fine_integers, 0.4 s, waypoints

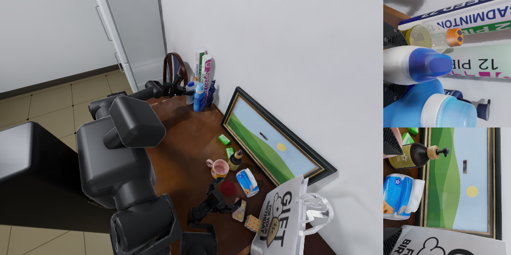R 373 -233 189, 95 11 -28, 12 -99 -1, 108. L 561 556 135, 91 0 -42, 0 -100 0, 48. Camera 89 -313 949, 29 53 -80, 88 -47 0
37322,-23307,18899,-24515,-1322,-18318,10768,56132,55566,13516,-26427,-31,-16928,4752

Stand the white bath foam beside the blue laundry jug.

37320,-23300,18909,-24528,-1339,-18317,10764,57116,55807,12895,-26392,-71,-16973,385
